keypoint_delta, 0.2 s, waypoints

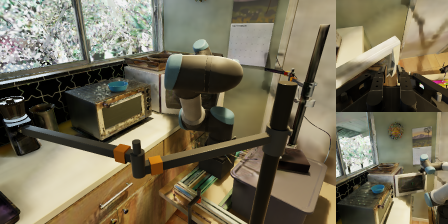R 300 344 1202, 47 77 44, 68 0 -73, 22. Camera 642, 0 42 91, 100 0 0

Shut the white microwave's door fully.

R501504501496500504503500497
